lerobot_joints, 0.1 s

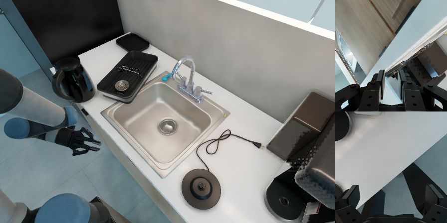R joints -204 -117 113 -87 -91 17, 327 -253 304, -1 -1 -100, -66 -75 1, 85. L joints -114 -66 129 -96 -145 8, 180 486 27, 55 -77 -31, 77 32 55, 18. Camera 150 -7 746, 43 45 -79, 71 -70 -1
{"right_j1.pos": -203.8, "right_j2.pos": -116.8, "right_j3.pos": 113.4, "right_j4.pos": -86.6, "right_j5.pos": -90.6, "right_j6.pos": 17.2, "right_grip.pos": 100, "left_j1.pos": -114.1, "left_j2.pos": -66.0, "left_j3.pos": 128.7, "left_j4.pos": -95.9, "left_j5.pos": -145.1, "left_j6.pos": 7.7, "left_grip.pos": 21}

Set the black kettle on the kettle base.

{"right_j1.pos": -203.8, "right_j2.pos": -116.8, "right_j3.pos": 113.4, "right_j4.pos": -86.6, "right_j5.pos": -90.6, "right_j6.pos": 17.2, "right_grip.pos": 100, "left_j1.pos": -114.7, "left_j2.pos": -76.4, "left_j3.pos": 128.5, "left_j4.pos": -99.4, "left_j5.pos": -141.9, "left_j6.pos": 12.8, "left_grip.pos": 29}
